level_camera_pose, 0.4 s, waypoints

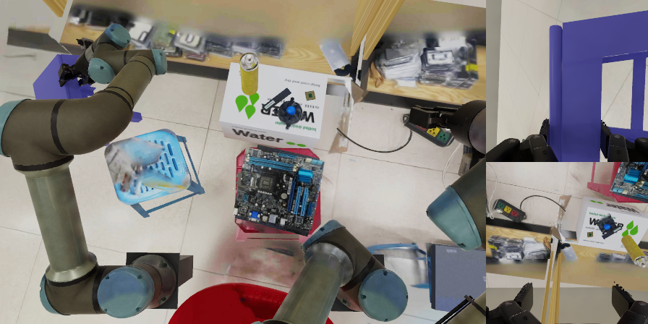R 355 658 234, 0 87 49, -100 0 1, 87. L -666 1136 522, -78 57 -25, 54 82 18, 54. Camera 1524, -4 98 20, 100 4 0
R589664308500587549400500501087 L334784380422557475554582518054

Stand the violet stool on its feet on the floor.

L332790380422557475554582518014
